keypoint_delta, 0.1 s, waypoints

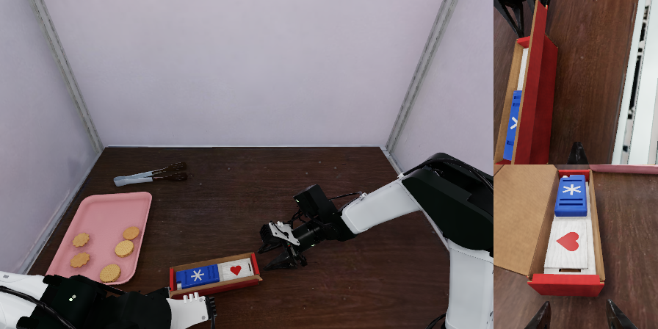R 46 626 384, -84 50 -22, -25 -1 97, 46. L -108 574 227, 55 72 41, 23 35 -91, 0. Camera 665, 0 64 77, 100 0 0

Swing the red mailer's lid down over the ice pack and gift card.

R499504495511503464492502537 L501499500499500501499500501
